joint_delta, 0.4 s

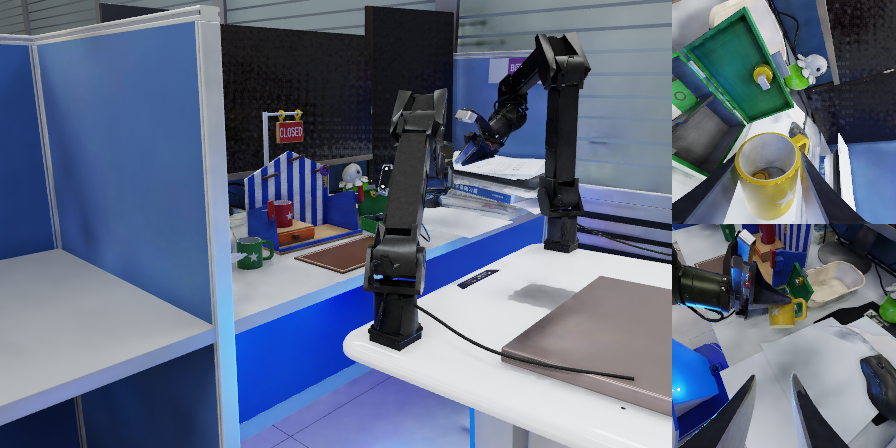R joints -40 90 68 -75 -54 -102, 285 -358 166, 43 66 -62, 84 -54 0, 31. L joints -64 140 101 17 -34 -79, 368 -231 84, 82 -44 -36, 12 -49 87, 52. Camera -442 910 365, 65 -71 -25, -74 -68 0

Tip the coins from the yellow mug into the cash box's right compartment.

R500500500500500500499 L520478457545562382487
